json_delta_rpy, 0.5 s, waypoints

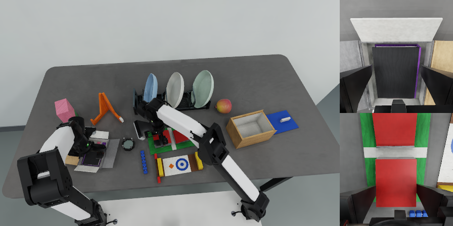R 332 51 44, -1 -2 -100, -99 -16 1, 70. L 263 360 31, -2 0 -100, 16 99 -1, 79. Camera -85 25 878, 55 -3 -83, -6 -100 -1

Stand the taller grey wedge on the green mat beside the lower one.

{"right": {"position": {"x": -0.1, "y": -0.1, "z": -1.8}, "rotation": {"roll": 0.1, "pitch": -0.1, "yaw": 0.0}, "grip": 0.63}, "left": {"position": {"x": 0.6, "y": 0.1, "z": -7.9}, "rotation": {"roll": 0.0, "pitch": -0.2, "yaw": 0.0}, "grip": 0.88}}
